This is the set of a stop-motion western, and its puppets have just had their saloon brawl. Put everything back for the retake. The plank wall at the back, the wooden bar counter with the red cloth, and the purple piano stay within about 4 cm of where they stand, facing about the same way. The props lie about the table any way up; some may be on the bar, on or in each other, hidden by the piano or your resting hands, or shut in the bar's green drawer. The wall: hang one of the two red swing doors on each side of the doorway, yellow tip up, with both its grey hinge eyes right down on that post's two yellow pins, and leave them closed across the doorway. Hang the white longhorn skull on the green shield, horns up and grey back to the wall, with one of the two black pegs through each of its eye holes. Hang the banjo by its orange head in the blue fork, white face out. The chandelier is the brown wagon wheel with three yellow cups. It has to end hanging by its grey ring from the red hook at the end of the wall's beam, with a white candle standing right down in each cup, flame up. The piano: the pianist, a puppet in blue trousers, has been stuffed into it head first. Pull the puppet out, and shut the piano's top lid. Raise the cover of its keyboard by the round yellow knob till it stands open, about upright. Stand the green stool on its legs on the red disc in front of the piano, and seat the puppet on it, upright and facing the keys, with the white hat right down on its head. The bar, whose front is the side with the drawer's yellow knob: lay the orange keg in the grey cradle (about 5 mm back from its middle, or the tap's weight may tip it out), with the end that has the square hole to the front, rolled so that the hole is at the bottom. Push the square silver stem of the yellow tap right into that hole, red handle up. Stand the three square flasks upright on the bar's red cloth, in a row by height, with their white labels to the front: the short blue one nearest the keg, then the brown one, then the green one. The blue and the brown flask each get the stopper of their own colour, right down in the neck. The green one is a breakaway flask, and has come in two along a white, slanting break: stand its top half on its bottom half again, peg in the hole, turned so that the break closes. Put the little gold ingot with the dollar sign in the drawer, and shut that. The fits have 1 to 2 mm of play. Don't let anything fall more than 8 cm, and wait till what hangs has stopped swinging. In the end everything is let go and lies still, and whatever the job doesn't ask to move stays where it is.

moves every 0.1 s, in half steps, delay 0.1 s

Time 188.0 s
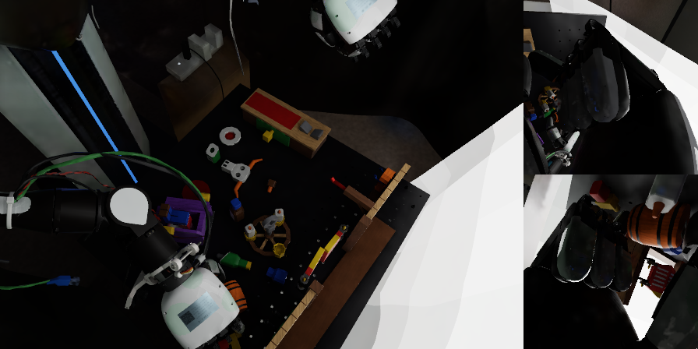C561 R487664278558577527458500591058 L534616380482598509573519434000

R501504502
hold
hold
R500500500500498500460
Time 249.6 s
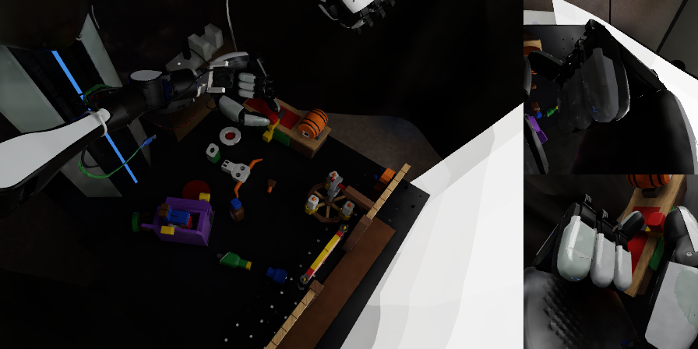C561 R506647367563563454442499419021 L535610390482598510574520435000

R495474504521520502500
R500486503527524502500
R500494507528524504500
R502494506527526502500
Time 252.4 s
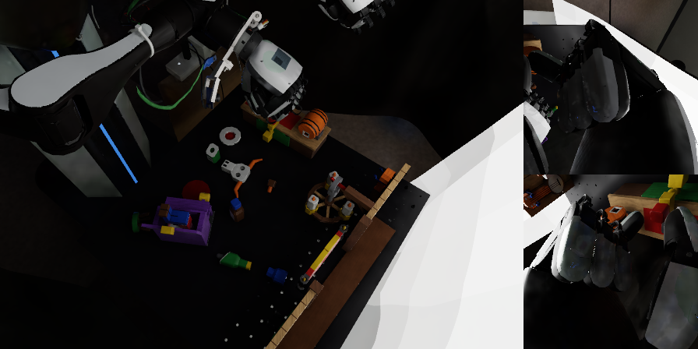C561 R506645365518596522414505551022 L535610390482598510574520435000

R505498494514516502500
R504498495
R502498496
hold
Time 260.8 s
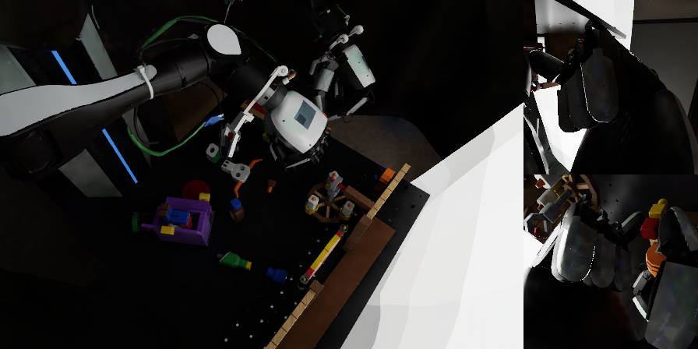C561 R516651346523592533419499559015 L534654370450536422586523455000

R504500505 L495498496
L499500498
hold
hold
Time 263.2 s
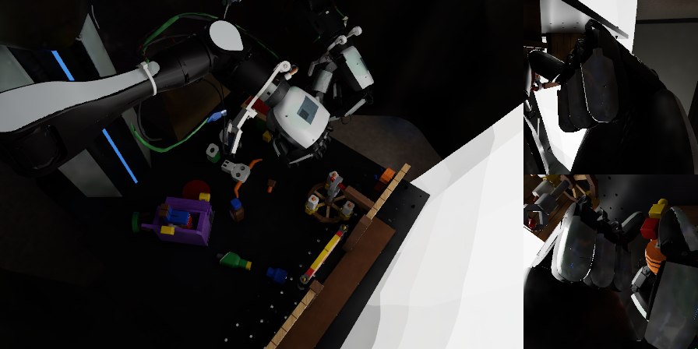C561 R517650347523592533418500558015 L533654369449536422586523455000

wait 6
R498500501503498500490
R497500502506498501490
R496500501
R495498496504500499490
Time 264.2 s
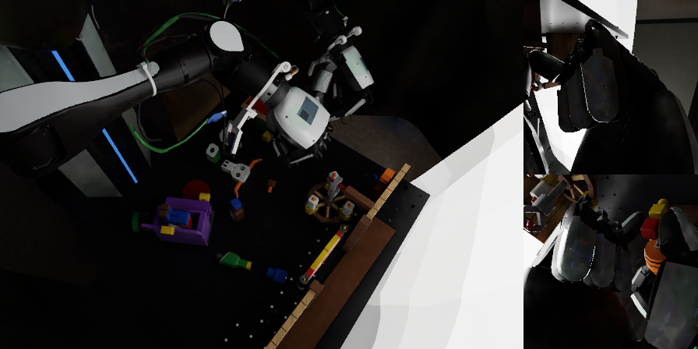C561 R517650347522591534418498558015 L533654369449536422586523455000

R496500498
hold
hold
hold
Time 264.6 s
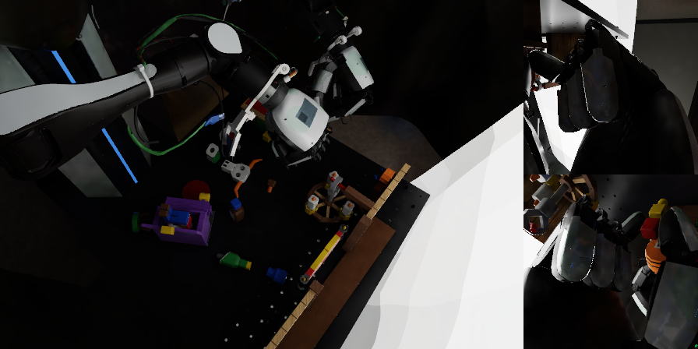C561 R516650347523591535418498558015 L533654369449536422586523455000

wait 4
R499502496497500500490
R497504492
R497504492
R497502492497502500490
R499502496
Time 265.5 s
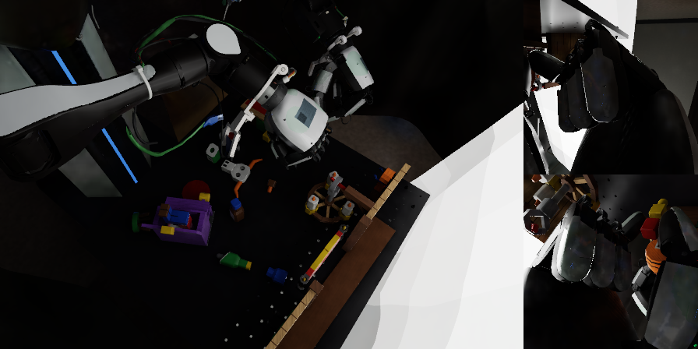C561 R516650346523591535418499558015 L533654369449536422586523455000

hold
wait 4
R501498502500498500490
R504496505501496502490
R504494505500496503490
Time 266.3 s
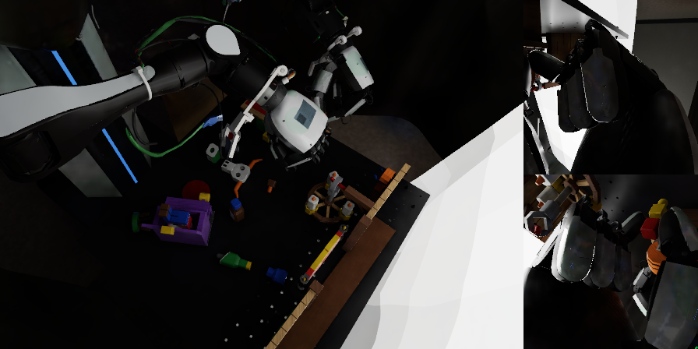C561 R516650346523591534418499557015 L533654369449536422586523455000

R504494505
R505494504
R502496503
hold
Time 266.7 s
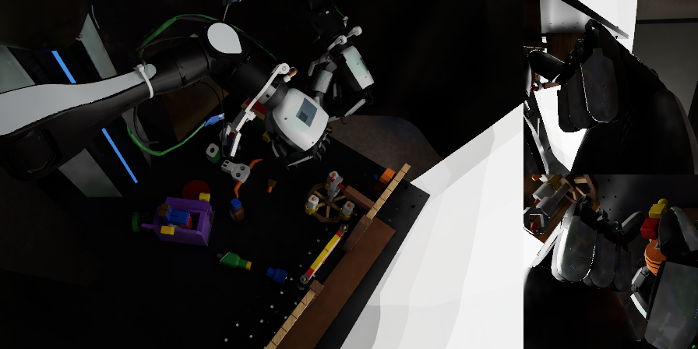C561 R516650346522592534418498557015 L533654369449536422586523455000

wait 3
R500500497
R499500496497500500490
hold
R500500497498500497490
hold
hold
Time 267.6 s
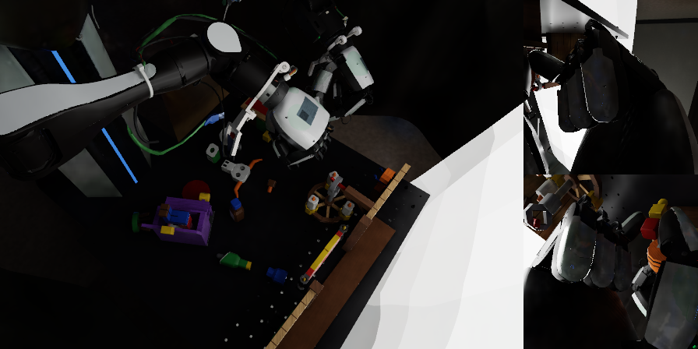C561 R517649346523592533417500556014 L533654369449536422586523455000

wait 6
R501500502
R504502505
R505502506
R505502506
R504500505
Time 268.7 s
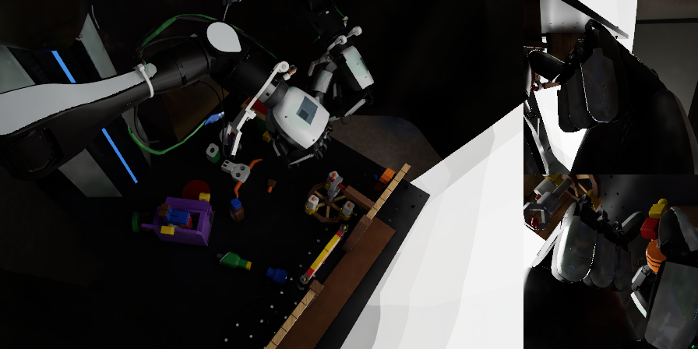C561 R517650347523592533417501556014 L533654369449536422586523455000

hold
hold
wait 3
R502500506
R504500509504500499490
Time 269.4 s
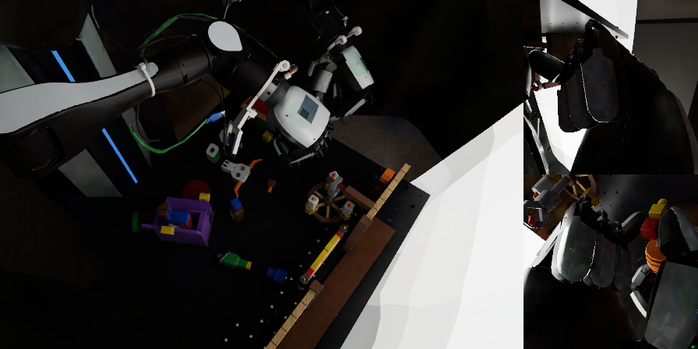C561 R517650347523592533417501556014 L533654369449536422586523455000

R504500512
R503502508506502501490
R504502509
R506500508
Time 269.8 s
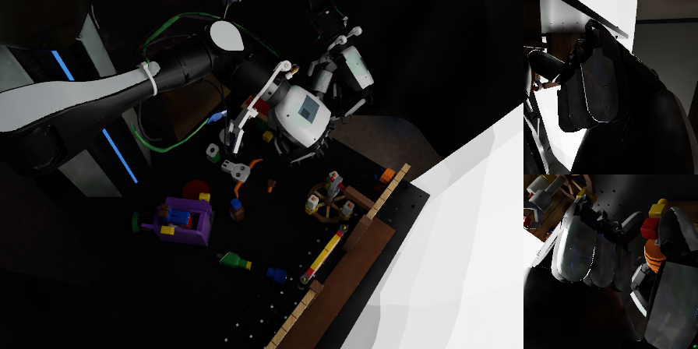C561 R517650348523591535418499557014 L533654369449536422586523455000

R507498510
R507498512
R508498511
R510498513
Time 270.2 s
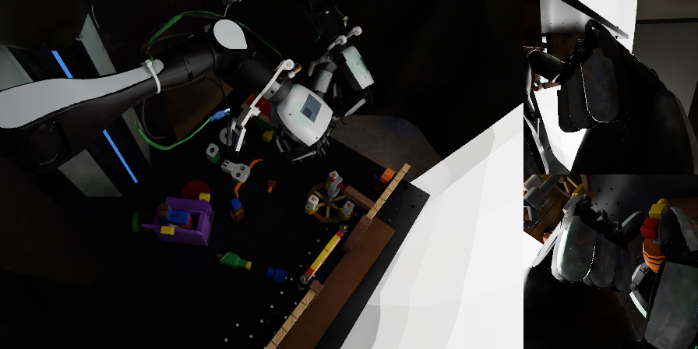C561 R519650350523591535418498558014 L533654369449536422586523455000

R510496513
R508496514
R508498514
R508498511
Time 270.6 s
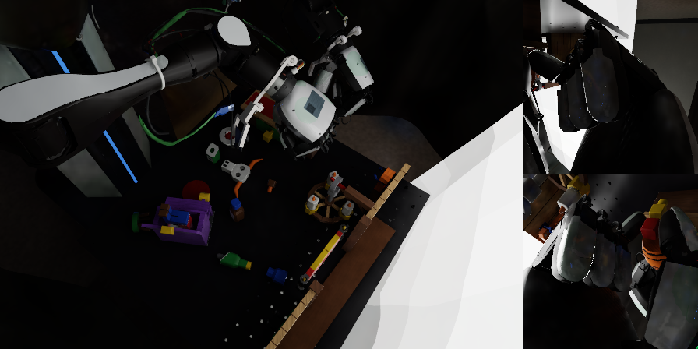C561 R520650352523591535418499558014 L533654369449536422586523455000

R508498511
R510498513
R506498511
R502498506
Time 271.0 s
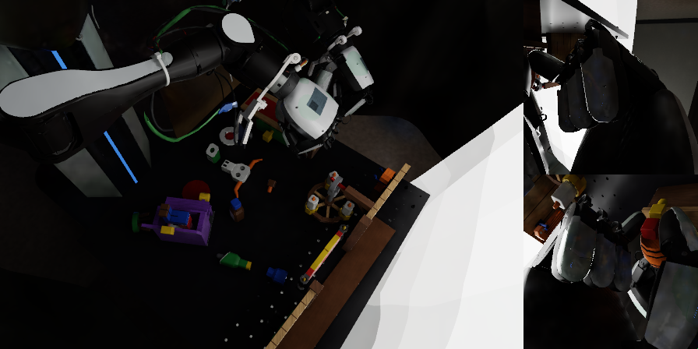C561 R521650353523591535418498558014 L533654369449536422586523455000

hold
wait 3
R500498500500498500518
R501498502500498500518
R503498500500500500514
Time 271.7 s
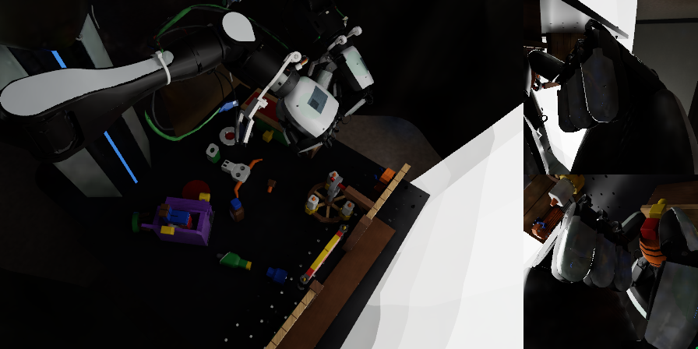C561 R522650354523591536418499557017 L533654369449536422586523455000

R500498500500500500508
R500500500498500501506
R499500498498500501505
R500502500500500500505
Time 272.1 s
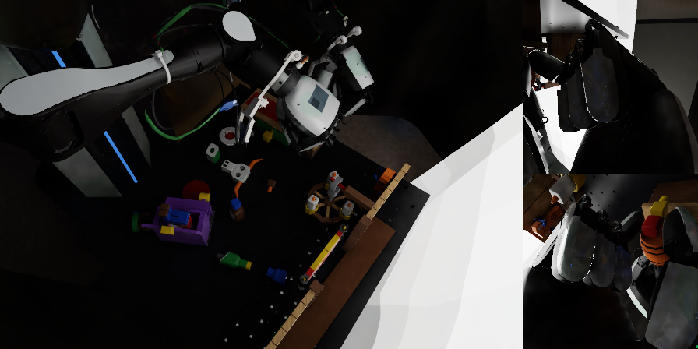C561 R522650354523591535418499557021 L533654369449536422586523455000

R500502500500500500505
R498502501500500500505
R498502501500500500505
R500502500501500502505
hold
R496482495 L518490521502498499500
R493462490500502500500 L535478543502498496500
R497466492 L536482541502498493500
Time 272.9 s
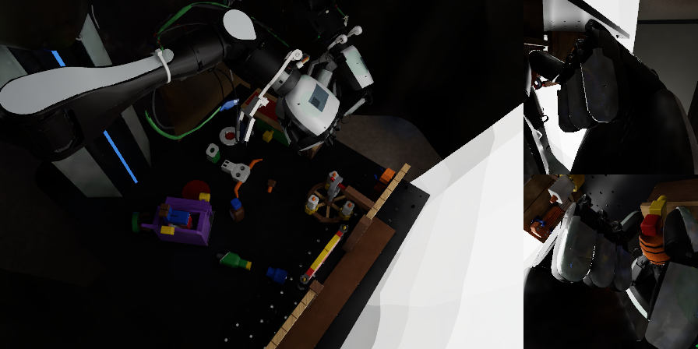C561 R521649354522591536418497557021 L533653370449534421586524455000

R485458474 L516454525510504490514
R470448460 L488426507514514492507
R459452446 L472420479507514492510
R459458436 L477430462501510492509
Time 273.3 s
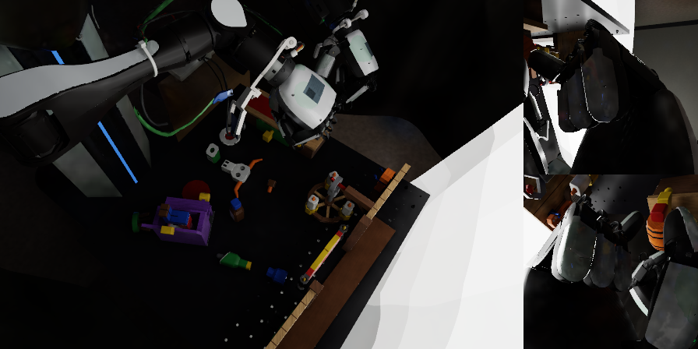C561 R518640351522591536417497556021 L533646374445543429583525450002

R454470432 L464442452498512497507
R451476432 L458454444498512494511
R451476432 L455462441500514490510
R454474432 L453466438502514489509
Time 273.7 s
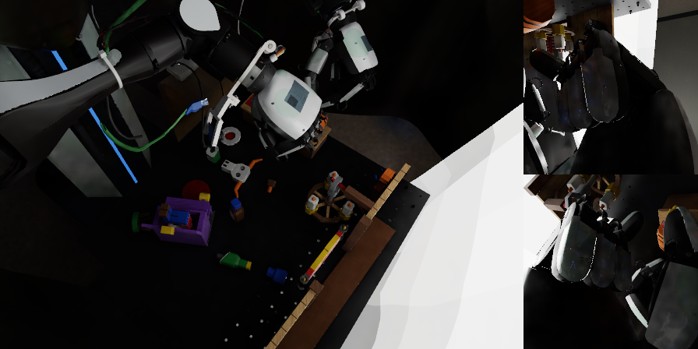C561 R510634341522591536417498556021 L527637366442548434580521444007

R451476432 L448470434502514486512
R450478430499502498500 L443476431504516482510
R451478432 L444480432505518484508
R451480432 L445486434507516482511
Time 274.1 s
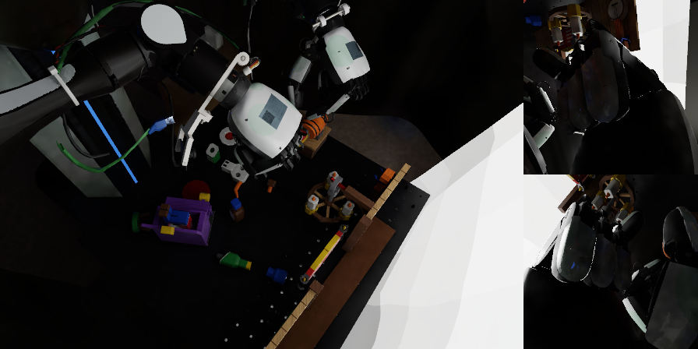C561 R500629328522591535417499556021 L518632354442558443576514437015

R451480432 L447490437507516480510
R449480433 L447492440508516481508
R449480433 L448496441508516481510
R448480431500506497500 L449502443509514478509
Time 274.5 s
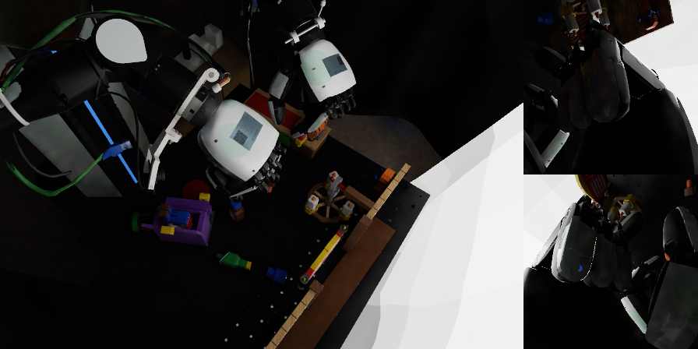C561 R491625318522591535417499556022 L511631345447570452572507431021

R451482432500506497500 L449506446507514480507
R449482433 L446512445510514480510
R448482431 L447518447510514480510
R449482433 L446522448510514480508
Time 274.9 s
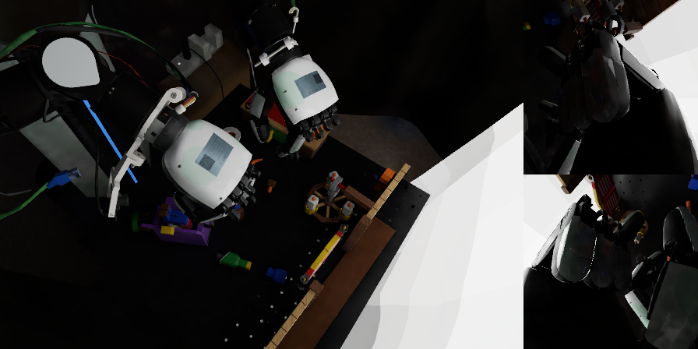C561 R483622307522591534417499556022 L504633336456580459569501427027

R448482431502506499500 L443534448512514479507
R447484433502506499500 L444546449513512480506
R448484434502506496500 L444550449513512480505
R448486434503506498500 L450554457512510486505
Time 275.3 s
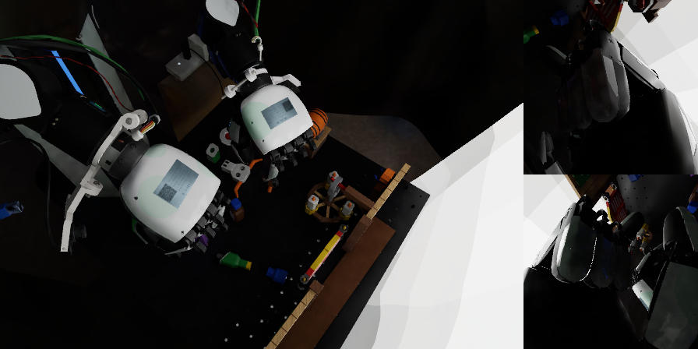C561 R474618296523591534417500556022 L497639328467589468564496423030

R447486433 L455558464512506489505
R449486433503506498500 L463560471511504492500
R449488433502506496500 L470556477511504494500
R448490434502506496500 L478548484510504500500
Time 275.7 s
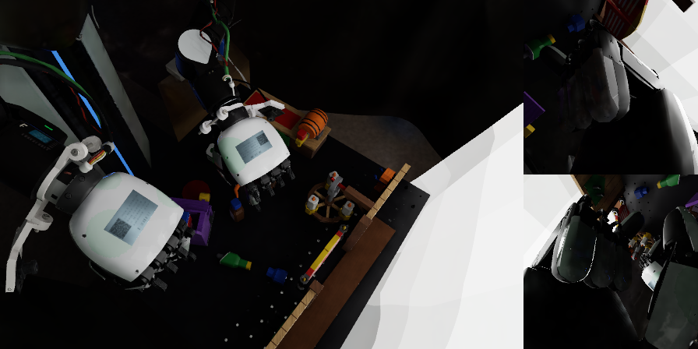C561 R466616287522592534417500556022 L492647323473593474562496421030

R450492440503506498500 L486540491508502501500
R463496455503508498500 L494528495
R471500465503506498500 L496516498
R475506471 L499508498
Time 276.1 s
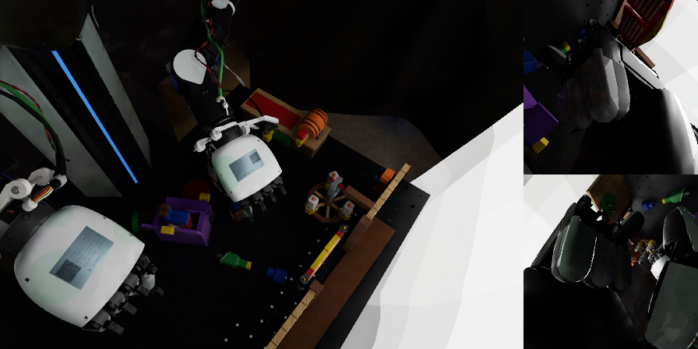C561 R459614277524591533418501557022 L490654321472594478561500421031

R477506472 L499504498
R479506476
R483504480 L500504500
R485504484
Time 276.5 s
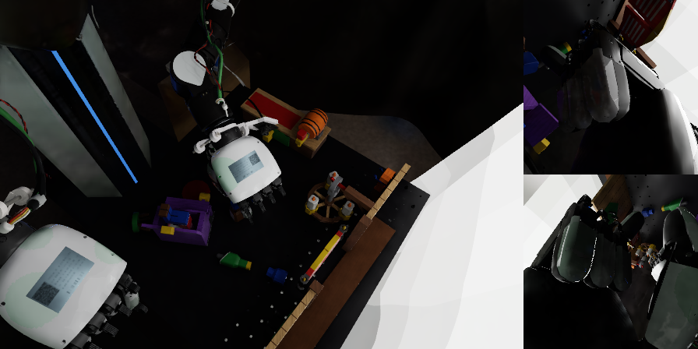C561 R455615273524591534418500557022 L490654321472594478561500421031

R488504484
R489504486
R488502487
R490502490
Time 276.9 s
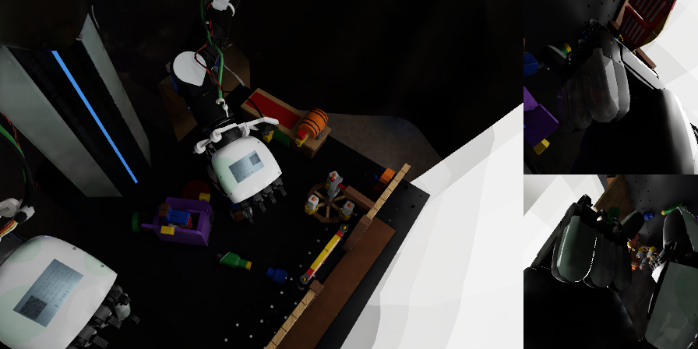C561 R453616270524591534418500557022 L490654321472594478561500421031

R495502494
R498502497
hold
hold
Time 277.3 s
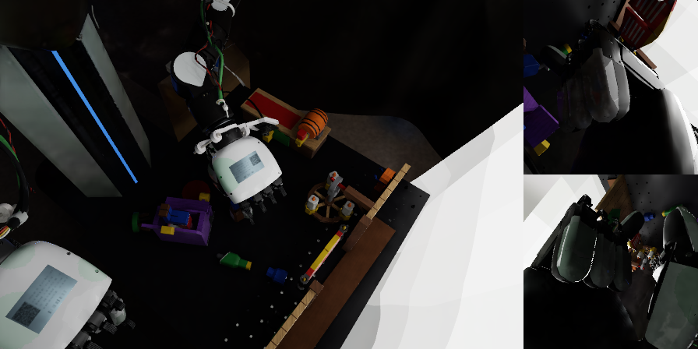C561 R452616270525591534418501558022 L490654321472594479561500421031

hold
L496512498500504500500
L494524495500506500500
L492528496501506502500
L493524498
L496518498
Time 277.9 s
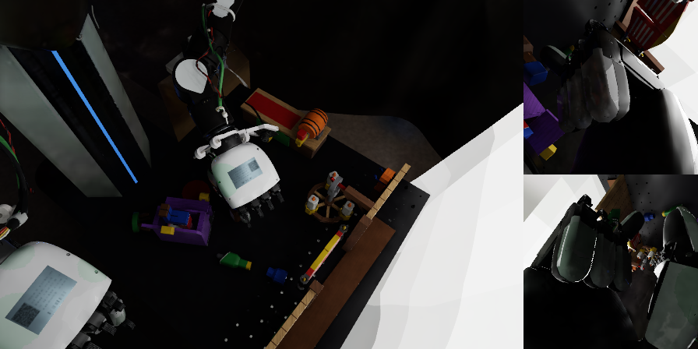C561 R452616269525591534418500558022 L489658320471594479559500419031

L496518498
L496518498
L494516499
L496514498
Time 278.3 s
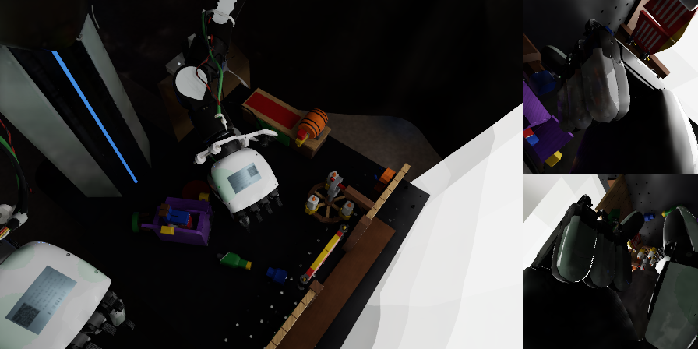C561 R452616269525591534418500558022 L489661320471594479558500419031

L497510500
L497504500
hold
hold
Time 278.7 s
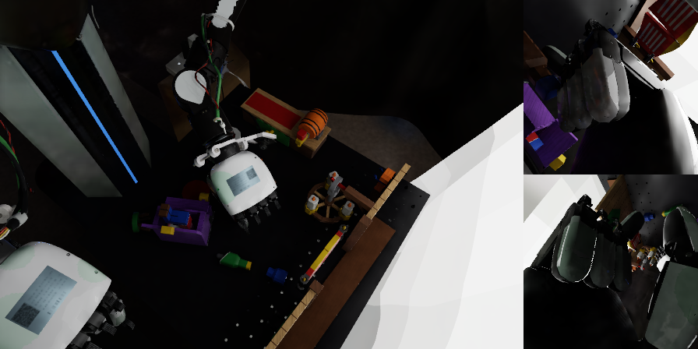C561 R452616269525591534418500558022 L488663320471594479558500419031

hold
L500500500500500500467
L500500500500500500467
L500500500500500500480
L500500500500500500483
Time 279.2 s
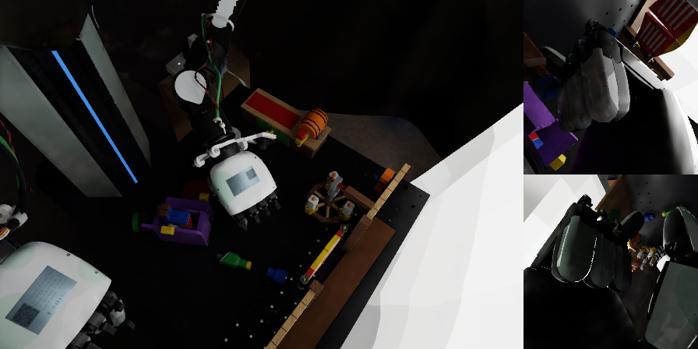C561 R452616269525591534418500558022 L488663320471594480558500419021

L500500500500500500483
L500500500499500498483
hold
hold
hold
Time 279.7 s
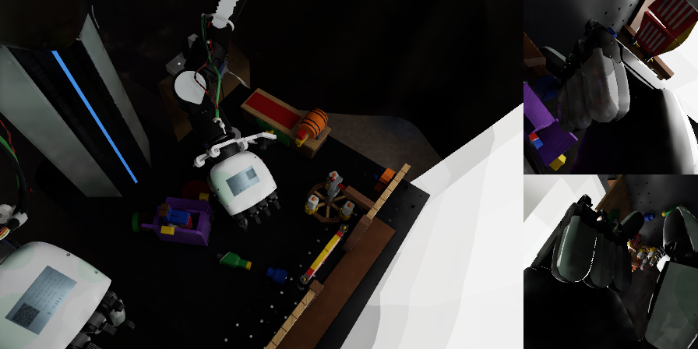C561 R452616269525591534418500558022 L488663320472594479558499419021

hold
L502478503
L505454504
L504460499
L511474494
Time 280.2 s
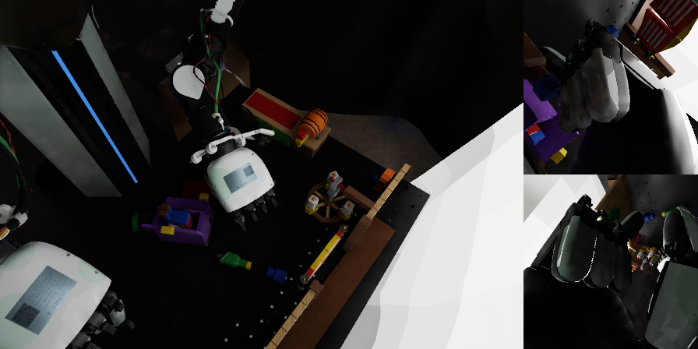C561 R452616269525591534418500558022 L487660321471594481558501418021

L507492500
L504496502
L504496502
L504496502
L506498501
L504498499
L504498499
L503496500
L503496500
L504498499
L504498499
L514474532502492499490
L523452563502488499490
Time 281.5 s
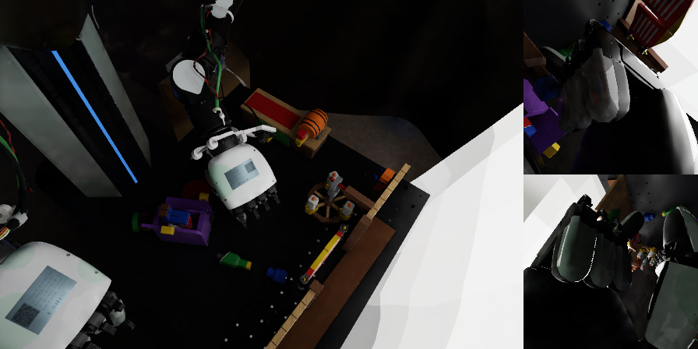C561 R452616269525591534418500558022 L488657321471594480558500419021

L532450576500484500490
L542460579497482500490
L541472574499484498490
L538478574500486500490
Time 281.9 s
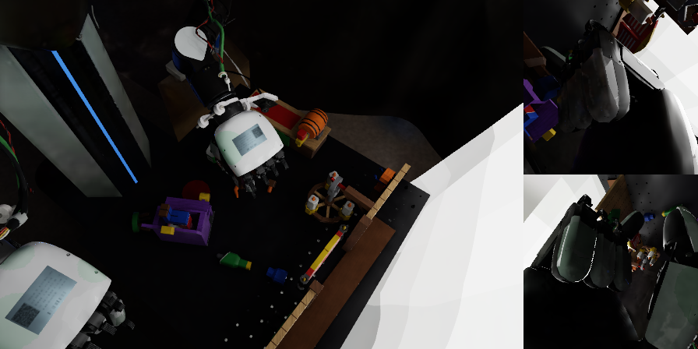C561 R452616269525591534418500558022 L491651333472594478565501424021

L535480576500484500490
L535482576502484499490
L535484579502486499490
L536484581499486498490
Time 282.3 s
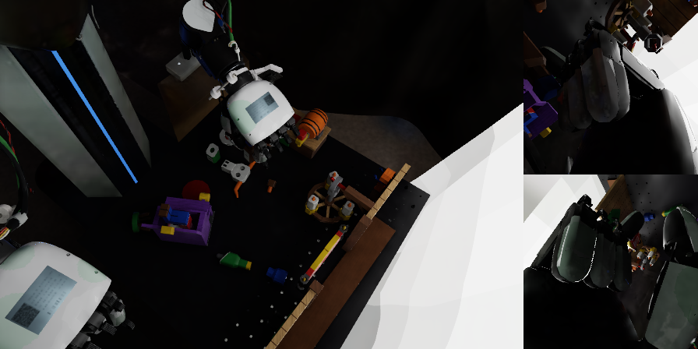C561 R452616269525591534418500558022 L496647346474594476571502429021

L535486576499486498490
L536488581502484499490
L533490577502484499490
L531492571502486499490
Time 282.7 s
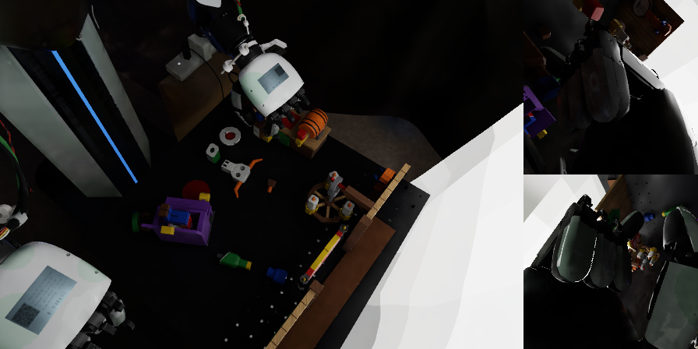C561 R452616269525591534418500558022 L501645360476593473577502436021

L525494554502490499490
L521500544500492497490
L518504537500492497490
L514508535502494499490
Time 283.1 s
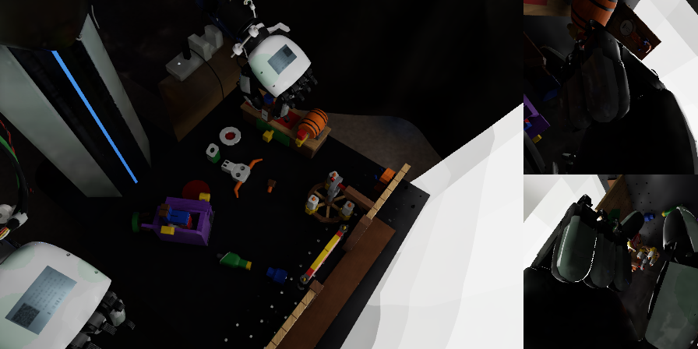C561 R452616269525591534418500558022 L504645367478593472580501440021

L512506529
L509506526502496499490
L510506523
L509504518502496499490
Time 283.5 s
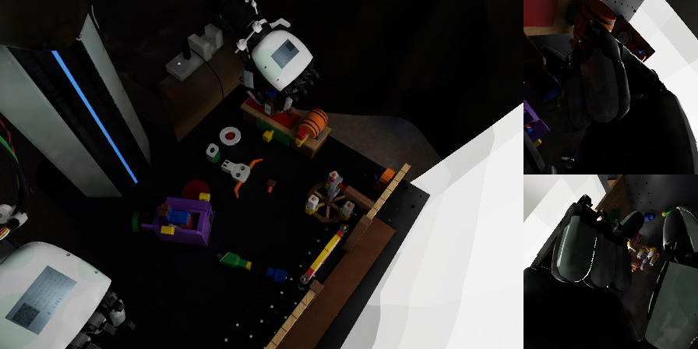C561 R452616269525591534418500558022 L506647372479594472581501442021

L509504518
L508504517500496500490
L506502515
L504500509
